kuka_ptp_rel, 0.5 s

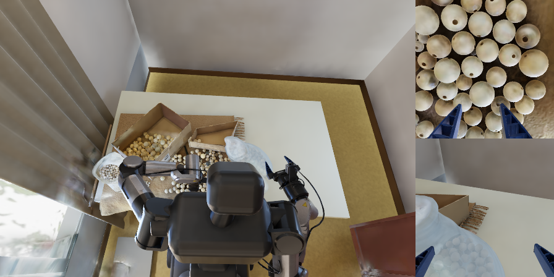R joints 30 -13 -29 -132 96 -46 32, 334 -305 236, 92 29 -28, 31 -95 2, 101. L joints -57 47 -77 -118 -123 -80 -85, 243 120 53, 0 -1 -100, -100 0 0, 38. Camera -102 42 1315, 46 0 -89, 2 -100 1

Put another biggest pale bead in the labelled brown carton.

L: PTP_REL {A1 -3.41, A2 -0.23, A3 -5.22, A4 2.07, A5 0.99, A6 4.44, A7 -0.42}
L: GRIP(36.8)
